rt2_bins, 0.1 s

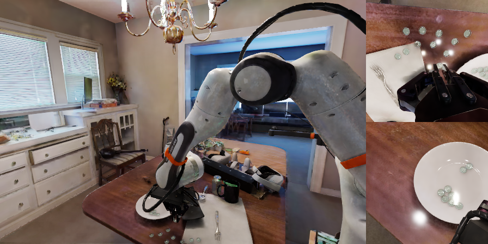R 564 7 55, 0 -1 -100, 98 21 -1, 18. Camera 123 515 621, 61 -77 -20, -78 -62 0

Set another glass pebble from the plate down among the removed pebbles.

0 124 128 119 128 128 140 255
